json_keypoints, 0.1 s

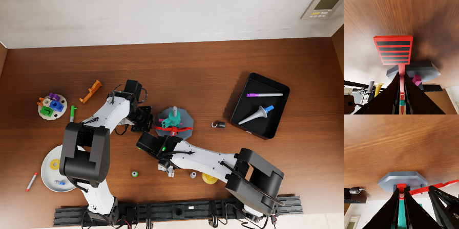R 251 20 59, 47 -10 -88, 22 98 1, 11. L 319 94 40, -9 -44 -89, 97 -23 1, 8. Camera 30 31 903, 37 -2 -93, -5 -100 0
{"right": {"points": [194.9, 32.0, 163.9, 248.1, 5.0, 58.6, 254.8, 35.1, 58.8]}, "left": {"points": [330.2, 147.3, 147.0, 333.0, 90.8, 40.2, 305.6, 97.3, 39.8]}}

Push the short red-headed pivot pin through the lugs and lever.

{"right": {"points": [197.7, 32.4, 163.6, 251.0, 10.4, 57.9, 255.5, 29.9, 58.0]}, "left": {"points": [330.2, 147.1, 147.1, 329.0, 91.8, 40.1, 309.6, 96.4, 39.8]}}
